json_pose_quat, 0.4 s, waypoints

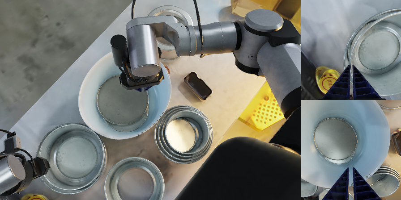R 371 -174 172, 3 4 -100, -61 -79 -5, 10. L 463 223 96, 9 -12 -99, -46 -89 7, 8. Camera 190 3 1087, 15 -18 -97, -76 -65 0
{"right": {"position": [0.371, -0.174, 0.172], "rotation": [0.026, -0.947, 0.322, -0.008], "gripper": 0.010}, "left": {"position": [0.463, 0.223, 0.096], "rotation": [0.049, 0.970, -0.233, 0.057], "gripper": 0.008}}

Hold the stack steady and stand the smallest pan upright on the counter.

{"right": {"rotation": [0.025, -0.946, 0.322, -0.008]}, "left": {"position": [0.430, 0.191, 0.151], "rotation": [0.047, 0.965, -0.253, 0.057], "gripper": 0.007}}
